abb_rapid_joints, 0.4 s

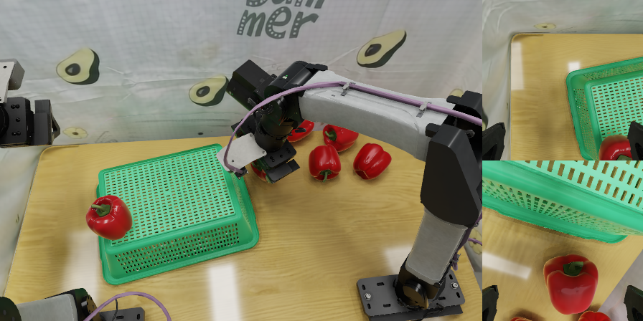R joints 43 105 86 -60 -4 -75, 276 -43 134, 9 17 -98, 88 45 16, 89. L joints 11 75 90 -79 7 12, 276 345 299, 44 -4 -89, -4 -100 2, 89. Camera -103 38 773, 51 -6 -86, -12 -99 0
T_ROB_R: MoveAbsJ [42.6,105.4,86.3,-60.5,-3.8,-75.0], vmax, fine, tool0;
T_ROB_R: g_MoveTo 89.0;
T_ROB_L: MoveAbsJ [11.3,75.0,90.1,-79.4,7.0,11.5], vmax, fine, tool0;
T_ROB_L: g_MoveTo 89.1;

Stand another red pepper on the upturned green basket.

T_ROB_R: MoveAbsJ [32.4,108.3,83.5,-56.4,-6.9,-91.7], vmax, fine, tool0;
T_ROB_R: g_MoveTo 89.2;
T_ROB_L: g_MoveTo 89.5;
